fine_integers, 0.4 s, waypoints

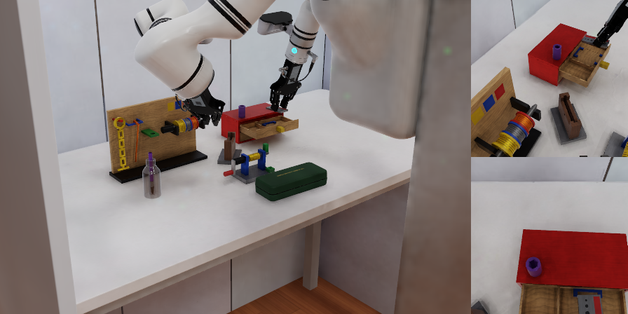R 454 -154 105, 36 1 -93, 4 -100 0, 25. L 380 118 143, 33 -56 -76, -86 -50 0, 14. Camera -631 852 578, 72 -57 -39, -62 -78 0
45363,-15351,10513,-30807,-616,-5737,2524,37983,11814,14346,23132,-13309,8470,1428

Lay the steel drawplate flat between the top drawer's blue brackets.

46193,-15878,8174,-31073,645,-5158,0,37970,11817,14333,23145,-13303,8442,1460
